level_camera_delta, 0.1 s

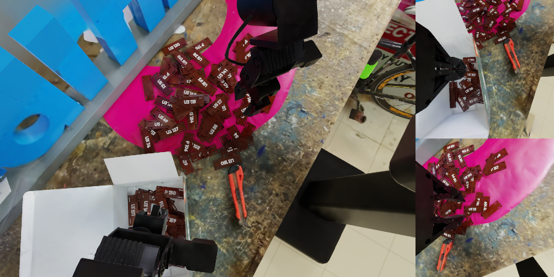R 107 691 246, -12 99 -6, 44 0 -90, 39. L -103 662 -49, 2 98 17, -16 17 -97, 2. Camera 753, 1 98 21, 100 -1 0

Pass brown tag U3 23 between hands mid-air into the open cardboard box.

R506530495501498499499 L500541497495499500498
